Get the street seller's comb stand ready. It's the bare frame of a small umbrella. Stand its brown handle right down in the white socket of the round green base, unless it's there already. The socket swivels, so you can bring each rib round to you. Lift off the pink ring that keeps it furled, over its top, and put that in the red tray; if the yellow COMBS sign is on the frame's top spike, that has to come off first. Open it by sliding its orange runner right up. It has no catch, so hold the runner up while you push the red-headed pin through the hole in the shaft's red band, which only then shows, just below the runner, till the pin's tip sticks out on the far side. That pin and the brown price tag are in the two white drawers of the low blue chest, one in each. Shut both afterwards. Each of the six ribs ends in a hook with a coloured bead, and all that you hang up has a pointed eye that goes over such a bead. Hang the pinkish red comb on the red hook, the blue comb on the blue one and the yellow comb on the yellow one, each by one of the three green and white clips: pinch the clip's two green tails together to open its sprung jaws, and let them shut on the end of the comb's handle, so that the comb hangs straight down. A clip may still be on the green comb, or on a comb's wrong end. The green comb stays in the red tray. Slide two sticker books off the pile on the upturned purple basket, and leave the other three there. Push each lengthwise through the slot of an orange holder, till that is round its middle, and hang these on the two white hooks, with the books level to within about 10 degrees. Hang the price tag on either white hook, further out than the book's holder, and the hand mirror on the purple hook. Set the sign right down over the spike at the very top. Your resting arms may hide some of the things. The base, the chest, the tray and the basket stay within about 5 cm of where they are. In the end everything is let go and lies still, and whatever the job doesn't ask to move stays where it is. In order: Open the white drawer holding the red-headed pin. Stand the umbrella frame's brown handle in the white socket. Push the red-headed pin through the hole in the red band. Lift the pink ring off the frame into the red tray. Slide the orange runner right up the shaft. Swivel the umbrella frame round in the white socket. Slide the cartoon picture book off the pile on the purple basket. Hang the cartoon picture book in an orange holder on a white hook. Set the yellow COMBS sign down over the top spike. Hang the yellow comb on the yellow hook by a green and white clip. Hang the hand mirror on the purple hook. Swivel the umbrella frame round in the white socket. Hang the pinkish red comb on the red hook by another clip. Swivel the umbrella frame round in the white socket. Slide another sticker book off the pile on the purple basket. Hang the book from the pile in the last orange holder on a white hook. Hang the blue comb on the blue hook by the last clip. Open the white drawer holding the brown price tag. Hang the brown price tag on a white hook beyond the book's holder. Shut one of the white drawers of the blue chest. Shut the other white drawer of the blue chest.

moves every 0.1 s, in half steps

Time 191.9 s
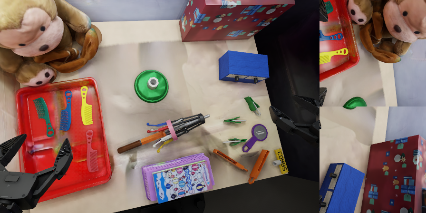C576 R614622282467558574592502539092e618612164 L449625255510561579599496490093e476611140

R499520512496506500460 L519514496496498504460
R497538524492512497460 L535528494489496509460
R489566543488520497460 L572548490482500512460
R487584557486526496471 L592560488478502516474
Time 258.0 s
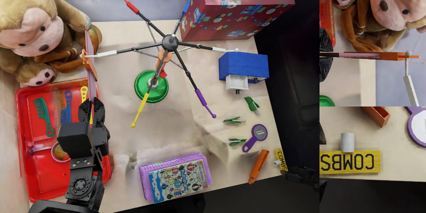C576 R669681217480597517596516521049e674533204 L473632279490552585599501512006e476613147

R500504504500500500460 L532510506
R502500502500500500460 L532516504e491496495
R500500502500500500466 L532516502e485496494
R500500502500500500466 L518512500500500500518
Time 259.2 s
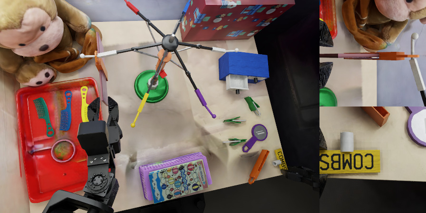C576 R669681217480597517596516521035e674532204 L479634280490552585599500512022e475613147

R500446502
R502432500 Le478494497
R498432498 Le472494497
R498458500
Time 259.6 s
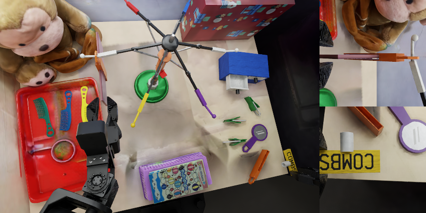C576 R669669217480597516596516521035e671522209 L479634280489552585599500512022e473613147

R500486500
hold
hold
hold
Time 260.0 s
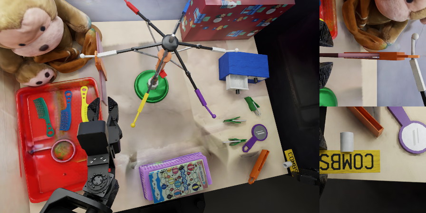C576 R669668217480597516596516521035e670520209 L479634280490552585599500512022e473613147

hold
hold
hold
hold
R482486512508494499490 L502488480
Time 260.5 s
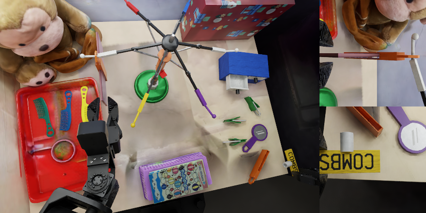C576 R669668218480596518596516522035e670520209 L479634279490552585599500512022e472612146

R465474522515488496490 L505478460
R440456535525480495490 L502472450
R422444545531474494490 L502472450e485480454
R414440546533474494490 L499482470e479484471
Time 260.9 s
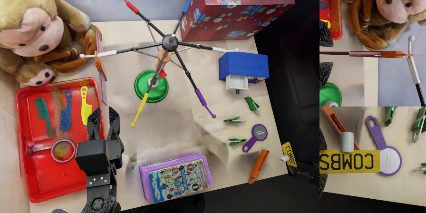C576 R656659226481593533592505539035e668515210 L481629271490552585599499512022e472610140

R414438548533474494490 L495494489
R414438550533472494490 L496498500
R415438553535472494490 L496498500
R413440556535472494490 Le480492496
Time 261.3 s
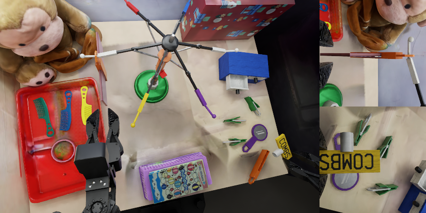C576 R640646236478583550582488556035e666511210 L481628270490552585599499512022e470609139

R411440556535472494490 Le476492497
R409438560537472492490
R411440558537472492490
R407440560537470494490
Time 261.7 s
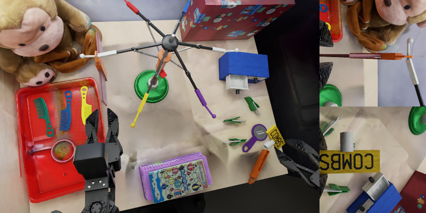C576 R622635248471570565568468566035e666509209 L480628270490552585599500512022e468609139

R407442560537470494490
R405440559539470494490 Le482492498
R405440559539470494490 Le480492498
R405440559539470494490
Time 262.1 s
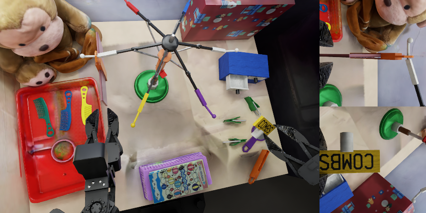C576 R605624259459554574551446567035e667511208 L480628270490552585599500512022e466608140

R403440559539470494490
R403438559539470494490
R405436557539470494490
R407434556537472496490e519548490
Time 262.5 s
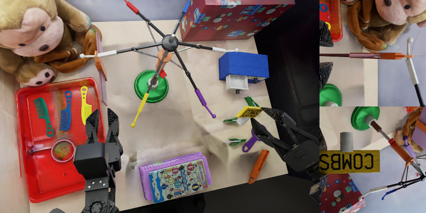C576 R586613270446537576533427560035e670518208 L480628270490552585599500512022e465608140

R409434556537472496490e519554490
R411428556537472494490
R415428557537474494490 Le488494497
R417424553537474494490 Le486494496
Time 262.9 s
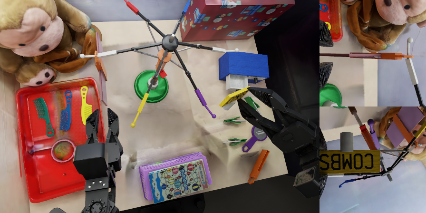C576 R568600280432522570518413545035e673532206 L480628270490552585599500512022e464608140

R421424553535474494490
R423422554535476496490
R427420556534478498490
R431416558534478498490
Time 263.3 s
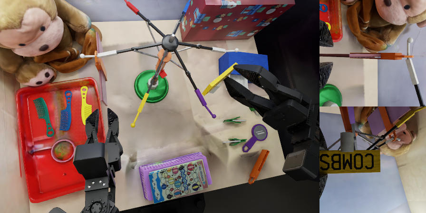C576 R552586289420511559506404526035e672562201 L480628270490552585599500512022e464607140

R426410562537478496490
R424416562537478496490
R423424560532478498490
R429454572523486497490
